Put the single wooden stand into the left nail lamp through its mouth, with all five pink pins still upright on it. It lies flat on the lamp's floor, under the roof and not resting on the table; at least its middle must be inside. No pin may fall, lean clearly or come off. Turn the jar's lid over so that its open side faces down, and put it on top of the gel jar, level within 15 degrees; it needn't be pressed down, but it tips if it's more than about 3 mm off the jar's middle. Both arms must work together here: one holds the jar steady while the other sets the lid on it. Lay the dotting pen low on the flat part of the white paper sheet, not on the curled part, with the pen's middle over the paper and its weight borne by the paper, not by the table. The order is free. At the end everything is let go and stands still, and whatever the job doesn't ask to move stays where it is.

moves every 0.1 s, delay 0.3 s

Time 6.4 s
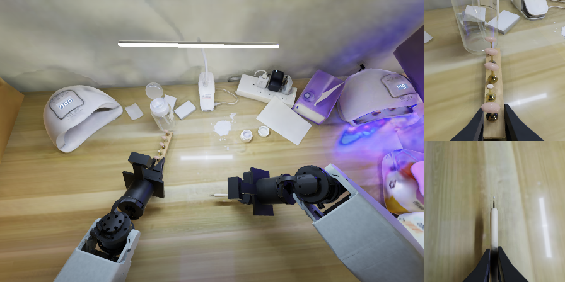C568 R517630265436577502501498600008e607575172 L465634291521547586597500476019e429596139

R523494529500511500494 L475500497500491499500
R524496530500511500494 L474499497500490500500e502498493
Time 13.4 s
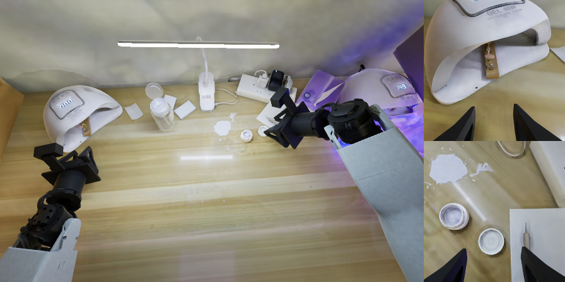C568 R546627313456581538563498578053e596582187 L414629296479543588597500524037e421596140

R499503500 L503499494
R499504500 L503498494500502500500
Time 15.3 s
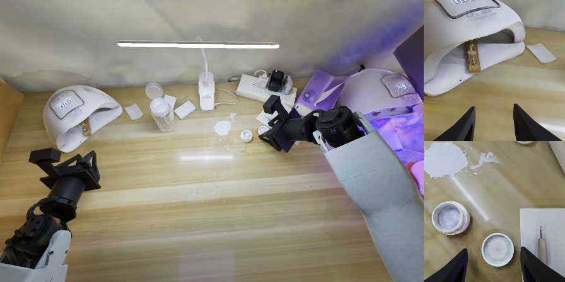C568 R544634313456582536563500578051e593584188 L420625291489546588598493516037e419595135

L522484494495505485505
R501500501501500500478 L522484496496505485505
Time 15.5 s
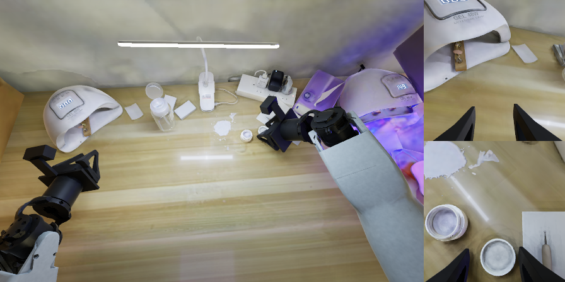C568 R543637314456582536563500578048e591584189 L426621290500550587597480511037e420594134

R501499501501500501478 L523486496495505485500
R501500501500500500489 L524487497495505485500
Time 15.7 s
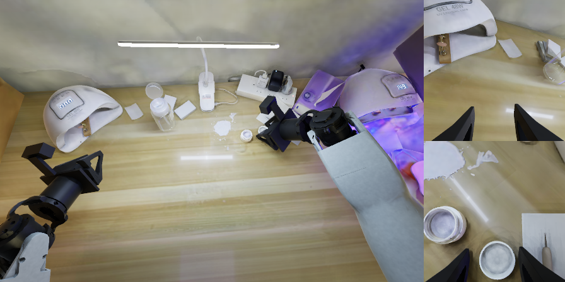C568 R543637314456582536563500578048e591585189 L430618289509553584595470508040e422595134

R500500500500500500494 L525486499496505485500e501503508
R501490501500500500494 L525486500496506485500e494503509
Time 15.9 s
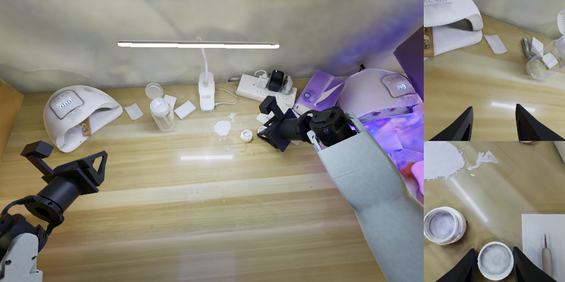C568 R543637314456582536563499578034e591585189 L435616287518555582592461506042e424595134

R502480501500500500494 L523489499495506487500
R503470500500500501504 L522491500495506488505
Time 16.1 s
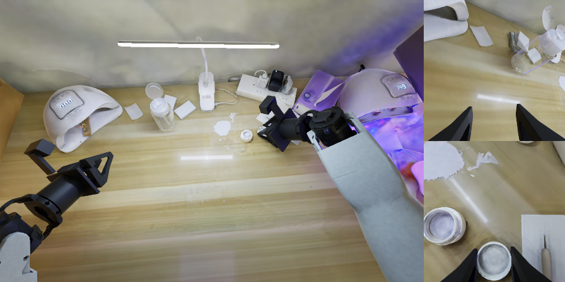C568 R543637314456582536563499578032e591585189 L440614286527555579587451504043e426595135

R505461502 L522491501496505487505e494503511
R506470502 L517493502498503490500e483502508
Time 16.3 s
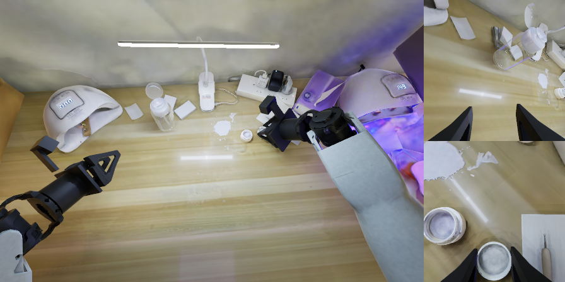C568 R543637314456582536563499578032e591585189 L445612286535554577582443503043e426595136

R498476497506500506500 L516497502497504491500
R491477492510500512500 L516498502495504489500
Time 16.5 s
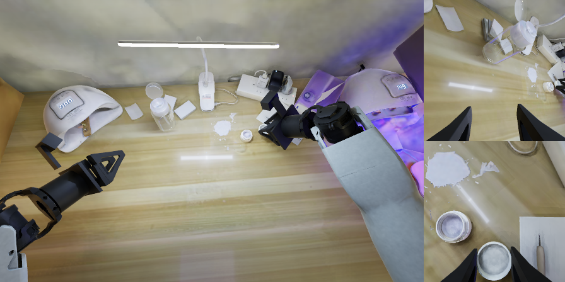C568 R543631314456582536563500578032e593583189 L450610285545553572576435501045e426596139

R486485484511501514500 L526495503495505485500e496503514
R479494479510500514500 L532492504496506484500e489503515
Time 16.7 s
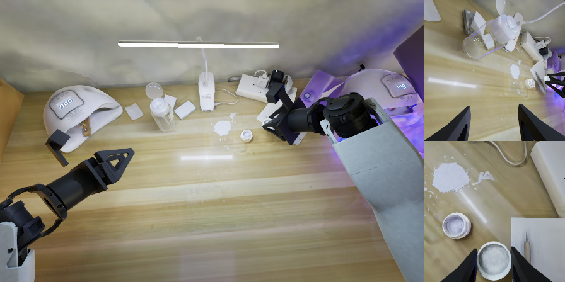C568 R544625314456582537563499578032e595582190 L456608285551550570570429499047e425597140

R479494480510500515500 L527495502495507486500
R481490483511500515500 L518499505495505488500
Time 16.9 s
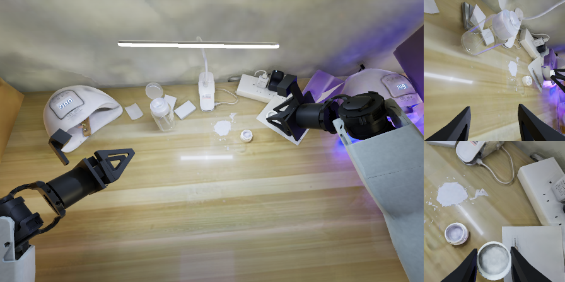C568 R544617315449573546564497577032e594584185 L458608286557548566564423501047e424597142

R486488486511501515500 L525497504495505486505e492503515
R485488485511501515500 L532494503495506484505e486502517
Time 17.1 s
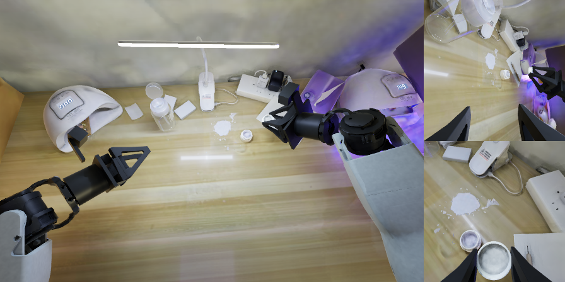C568 R539616311441564550564498577032e590586178 L466606285567542562554416500047e423598144

R483489484511500515500 L528496502495507486500
R483489484511500515500 L518498506495505488500
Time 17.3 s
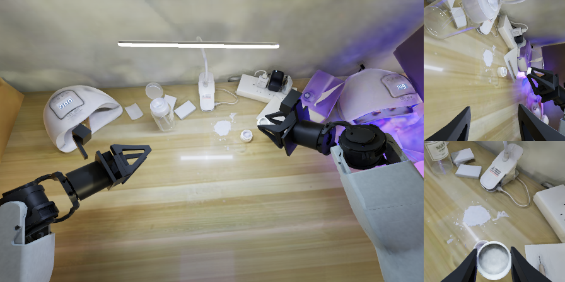C568 R537614309437556554564498577032e588588173 L467607286570541559550413501047e424598146

R485488485511501515500 L525496504495505486500e490502518
R486487486512501515500 L529494504495505485500e485501519
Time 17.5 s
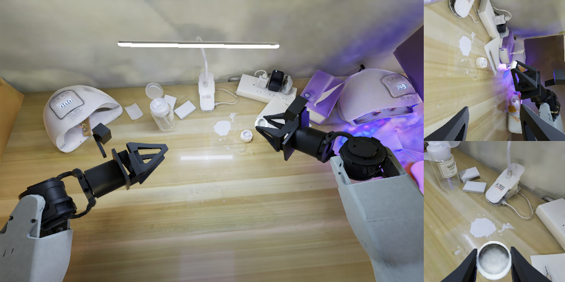C568 R534610306430541559564499577032e583590166 L478605286579531553535406502050e422599150

R485487486512501515500 L528496502495507486500
R485488486511501515500 L519498507495505487500
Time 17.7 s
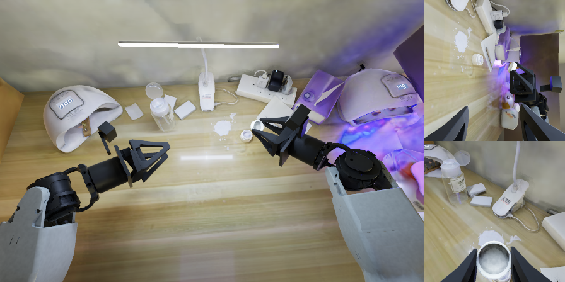C568 R531608304427529562564499577032e578592162 L481605287583526549527404505050e421599153

R486487486511501515500 L525495505495505486505e491501521
R486488486511500514500 L530493503495506484505e487500523
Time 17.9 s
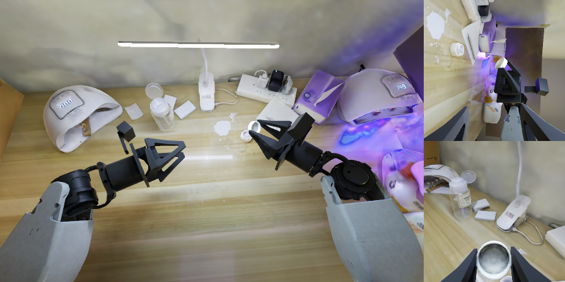C568 R528604301425515564565499576032e574593158 L489603286588517544515401508050e420600156

R488490488510501513500 L528496502496507487500
R490492490508501511500 L515498509496504489500
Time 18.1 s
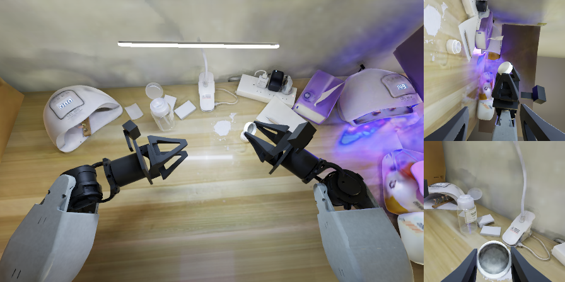C568 R525601298424502565565499576032e569595155 L492603287591511541507401511051e419600159

R493494493505500508500 L515497506497503492500e489499520
R496496495504500505500 L517494504498502493500e482498521
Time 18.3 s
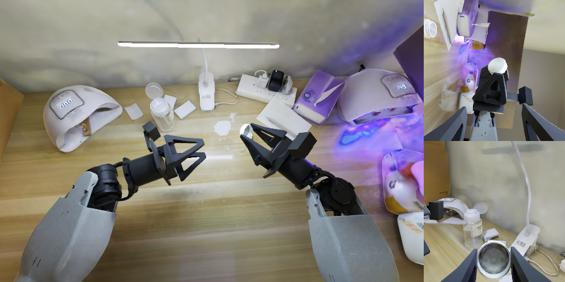C568 R522598296424489564565500576032e564596152 L500601286594500535495401514054e418600163

R498497496503500503500 L514496504499503496500
R498498496503500503500 L502498511499500497500
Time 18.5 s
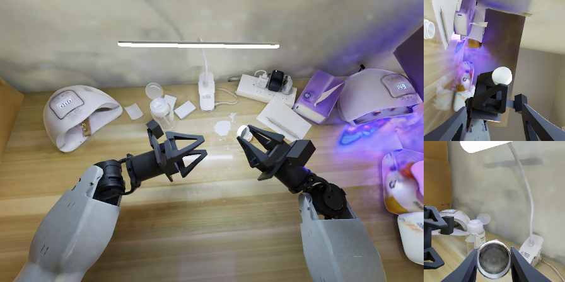C568 R520596294426481564565501576032e560596151 L502602288594496533489402517054e417600167

R498499497502500503500 L505499508499500497500e484497518
R498499498 L507497504499501497500e478496520
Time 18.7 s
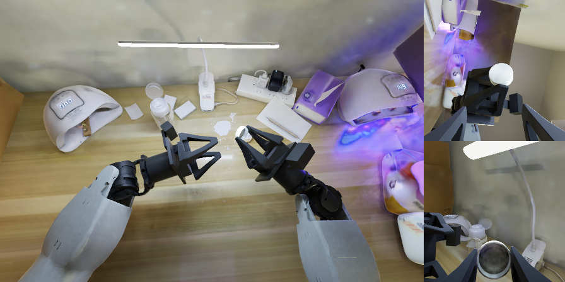C568 R519596294426477564565501576032e559597151 L508600287595491530485403519054e415600170

R498498498501500502500 L506501502500502499500
R498498497502500502500 L498498511500499499500
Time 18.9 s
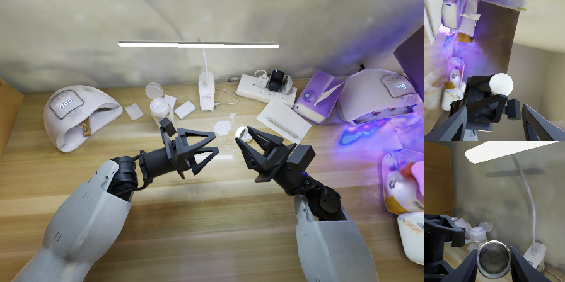C568 R519595293427475563565500576032e558597151 L507600289594489531482404519054e414600173

R499499498 L502498506e486496515
L505499502499501498500e482495517
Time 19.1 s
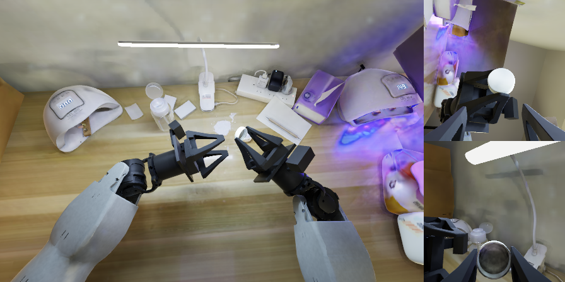C568 R519595293427474563565501576032e557597151 L512599287595486529480404521054e411599175

L503500502
L495498510
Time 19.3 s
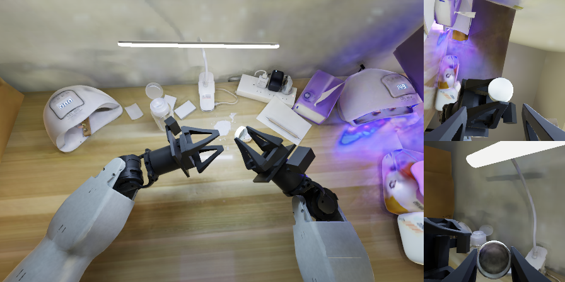C568 R519594293428472563566500576032e557597150 L510600290594486530479404521054e409599177

L499497505
L501499501
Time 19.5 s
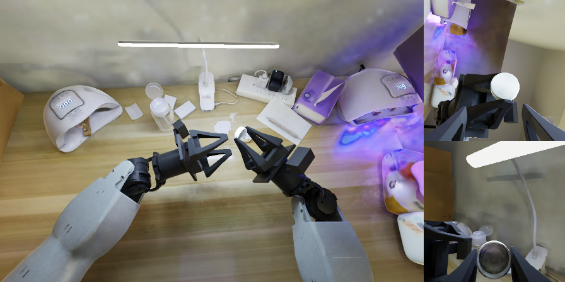C568 R519594293428472563566500575032e556597150 L514600287595485528478405522054e407598179

hold
hold
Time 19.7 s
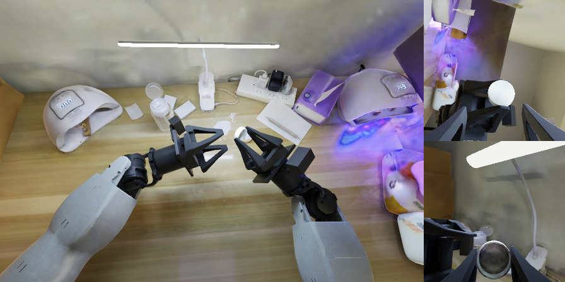C568 R519594293428471563566500576032e556597150 L511600290595486529479405521054e406598181

hold
L505498502
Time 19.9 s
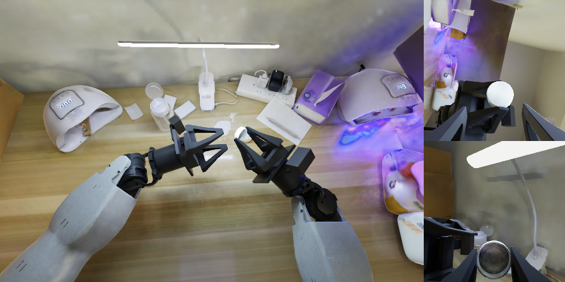C568 R519594292428471563565500576032e556597150 L511599291595485529479405521054e406598181

L510496504
L512495504500500499496
L513493505e499498514
L511494504e495497514
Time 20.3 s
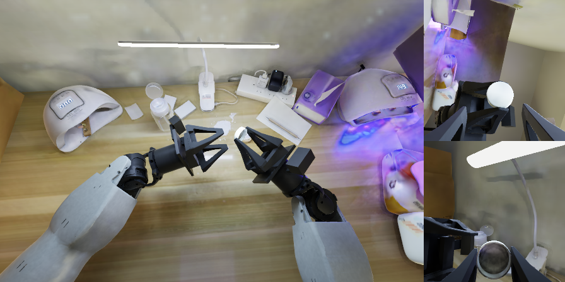C568 R519594292428471563565501576032e556597150 L511600291595485529479405521054e406598181

L505497503
L498498507
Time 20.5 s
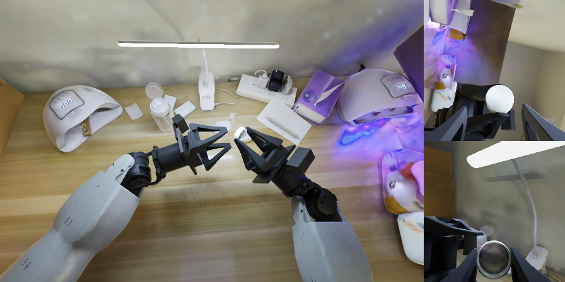C568 R519594292428471563565501576032e556597150 L514599291594485529478405522052e407598183

L501499505
L504499503
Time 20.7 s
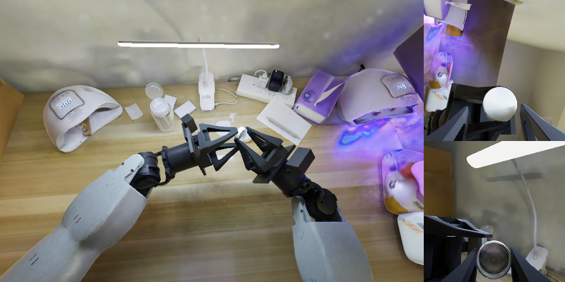C568 R519594292428471563565501576032e556597150 L519597291595484528477405522051e407598185

L504498502
L505498502e498498508
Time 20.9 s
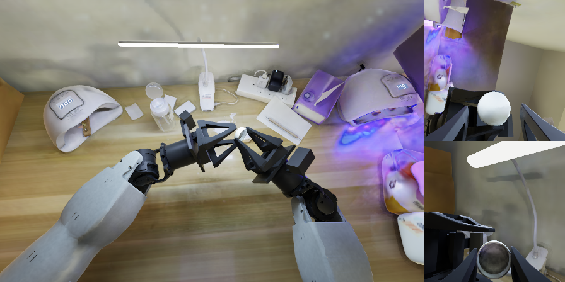C568 R519594292428471563565501576032e556597150 L518597292594484529477405521051e407597186

L504498501e497498507
L502498501
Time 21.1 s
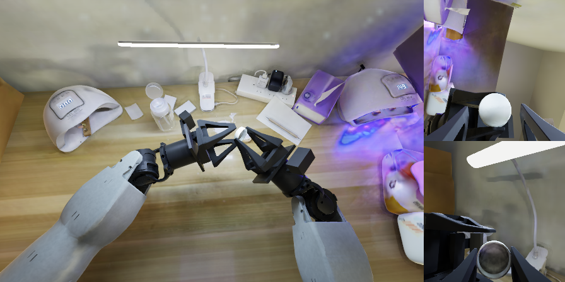C568 R519594292428471563565501576032e556597150 L518597293594484529478405521051e407597186

L497499503501500501474
L498500502500500501474
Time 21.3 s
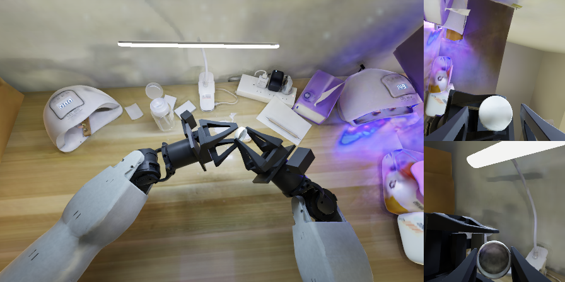C568 R519594292428471563565501576032e556597150 L520597292594484529478405522051e407597187

L498500502500500500486
L498500502500500500493
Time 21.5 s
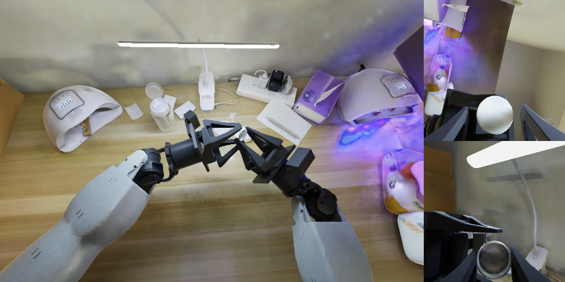C568 R519594292428471563565501576032e556597150 L521596292595484528478405522045e407597188

L498500502500500500493
L498500502500500500493
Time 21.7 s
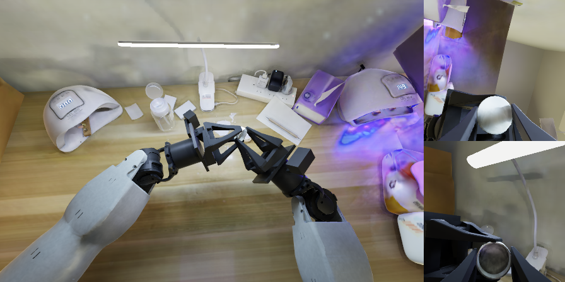C568 R519594292428471563565501576032e556597150 L520596292595484528478405522032e407597188

hold
hold
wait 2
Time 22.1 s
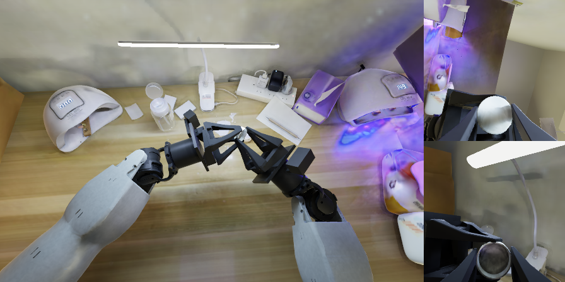C568 R519594292428471563565501576032e556597150 L520596292595484528478405522032e407597188

R500500500500500500519
R500500500500500500519
R500500500500500500514
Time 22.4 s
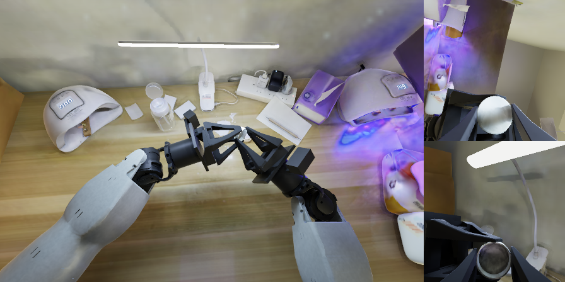C568 R519594292428471563565501576032e556597150 L520596292595484528478405522032e407597188

L503501497
L503501497
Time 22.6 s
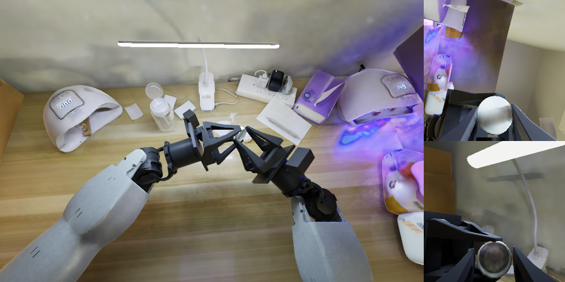C568 R519594292428471563565501576037e556597150 L520596293595484528478405522032e407597188

L502500498
L502500498
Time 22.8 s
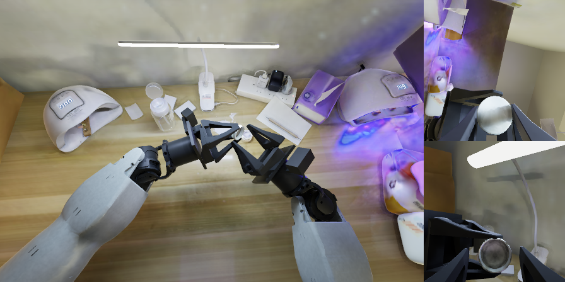C568 R519594292428471563565501576050e556597150 L519596294595484529478405521032e407597188

R503501497 L502500498
R506502494
R512505489 L500503501505501502490
R516506486 L500505503509503504490
R519509488499499498500 L500508505513505507504
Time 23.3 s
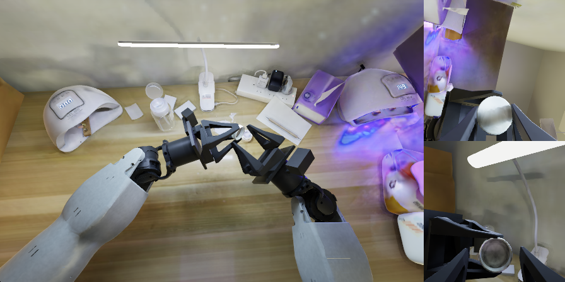C568 R519595292428471563565501576050e556597150 L519596293595484529478405521032e407597188

R520513490498497496500 L498506509516505507500e483488532
R517513499497495493500 L496507510517505507500e479485536
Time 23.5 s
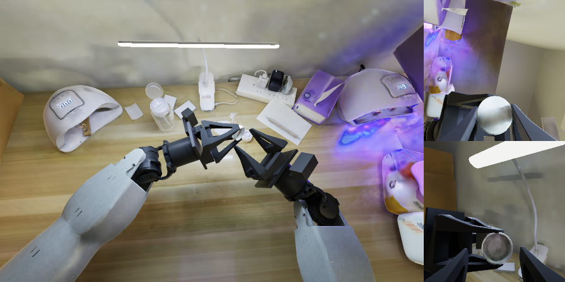C568 R520595290428471562565501576050e557596148 L519596293595484528478404519032e407597188

R514512506496494491500 L494510512517505509490
R510511510496494490500 L493508515517504508490
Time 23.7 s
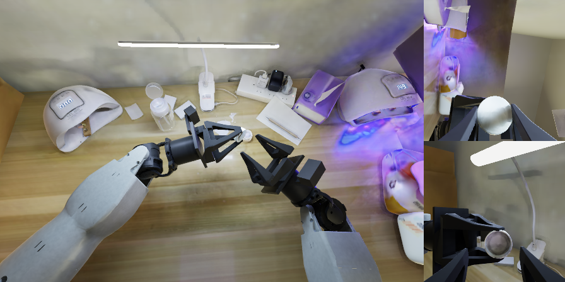C568 R524597287427472562565501576050e559595146 L521598293596486524483402512032e406596191

R510508513497494491500 L497508510517505508504
R509509512496493491500 L499509507517506508500e487483532
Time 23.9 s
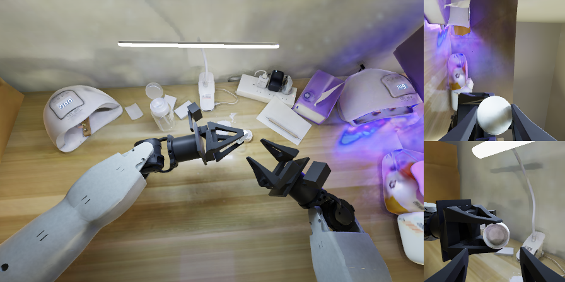C568 R527600286424476561562500578050e563595146 L522600293598488517488401501032e402594198

R508511512496493491500 L498508509517506507490e486481533
R509510512496493491500 L494508513518505508490
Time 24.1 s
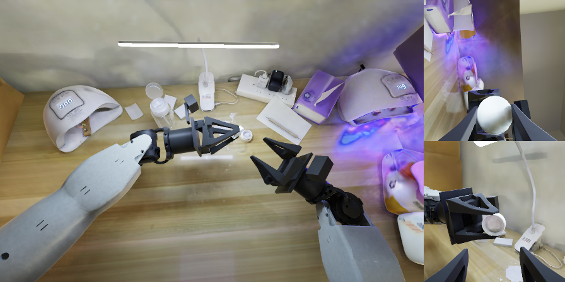C568 R530603288420484558559498581050e568594150 L520602296599493512495401486032e400591204

R510509513496494491500 L493505517518504508504
R509510512496494490500 L496506512517505507500
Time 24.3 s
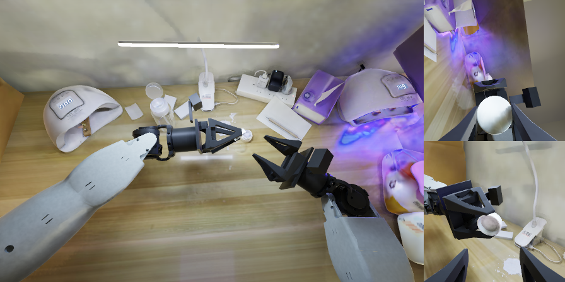C568 R531605290417489555555498583050e572593153 L521604296600495508497402479032e399589208

R509509512497494491500 L499509507516506508490
R509509512497493491500 L498508509516505507490
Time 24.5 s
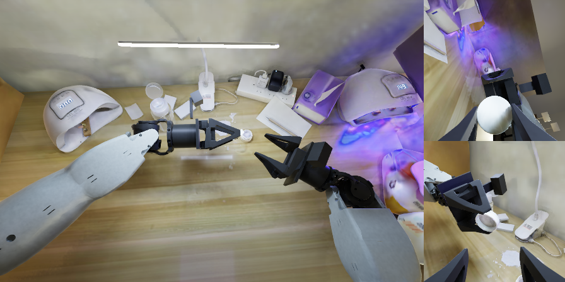C568 R533608292414497550550497586050e576592157 L520607298600502503503407464032e396585215

R510510513496493491500 L497508510517505507504
R511509513496494491500 L497508511517505507500
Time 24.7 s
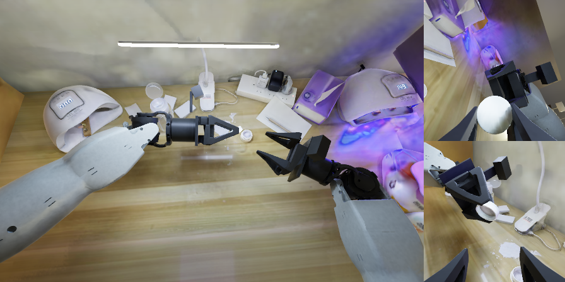C568 R534610294411504546546496589050e580591161 L520608299600507499506412453032e396583219

R511508513497494491500 L497506511517505507490
R510509512497494491500 L497506510517505507490
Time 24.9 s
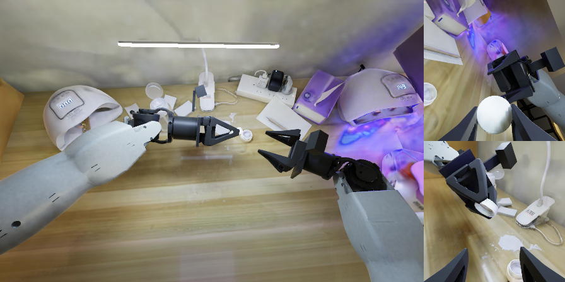C568 R535613295410510542541496591050e583590166 L520610300599512496508418443032e395581223

R510509513496494490500 L497507509517506508504
R511508513496494491505 L497508509517506508500
